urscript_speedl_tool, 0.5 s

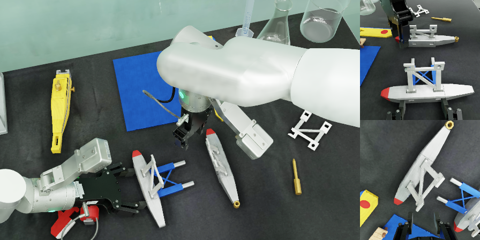R 21 755 432, -4 100 4, -64 1 -77, 38. L -89 804 342, 78 56 29, 35 0 -94, 65. Camera 821, 0 85 53, 100 0 0

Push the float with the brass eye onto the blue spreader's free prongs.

speedl(in_tool([0.010, -0.043, 0.001, -0.01, 0.04, 0.68]), a=5) # right
rq_move(117) # right
speedl(in_tool([0.000, 0.000, 0.000, 0.00, 0.00, 0.00]), a=5) # left
rq_move(25) # left
